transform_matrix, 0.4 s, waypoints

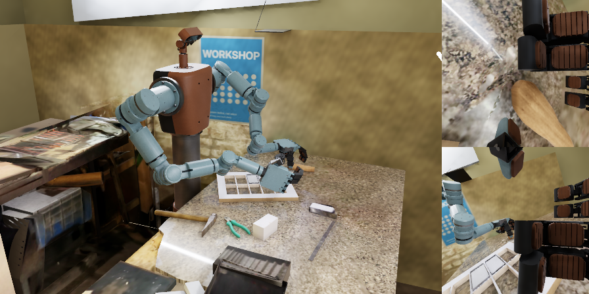R 512 -43 195, -21 97 15, -62 -24 75, 66, tips -75 -66 114, -90 -144 119, -66 -155 116, -14 -82 62, 5 -92 53. L 459 374 34, 1 0 -100, 30 95 0, 90, tips -78 65 114, -95 166 113, -71 179 110, -12 83 62, 8 92 53. Base. Camera 835 -1592 843, -36 87 -34, 93 38 0
right matrix: -0.759 -0.618 -0.205 0.512 -0.064 -0.243 0.968 -0.043 -0.648 0.748 0.145 0.195; gripper: 0.066; thumb: -0.075 -0.066 0.114; index: -0.090 -0.144 0.119; middle: -0.066 -0.155 0.116; ring: -0.014 -0.082 0.062; little: 0.005 -0.092 0.053
left matrix: -0.952 0.304 0.010 0.459 0.305 0.953 0.000 0.374 -0.009 0.003 -1.000 0.034; gripper: 0.090; thumb: -0.078 0.065 0.114; index: -0.095 0.166 0.113; middle: -0.071 0.179 0.110; ring: -0.012 0.083 0.062; little: 0.008 0.092 0.053
base: 0.000 0.000 0.000

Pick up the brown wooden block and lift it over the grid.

right matrix: -0.759 -0.618 -0.204 0.512 -0.063 -0.242 0.968 -0.043 -0.648 0.748 0.145 0.195; gripper: 0.068; thumb: -0.074 -0.067 0.113; index: -0.089 -0.143 0.119
left matrix: -0.952 0.305 0.010 0.458 0.305 0.952 0.000 0.374 -0.009 0.003 -1.000 0.019
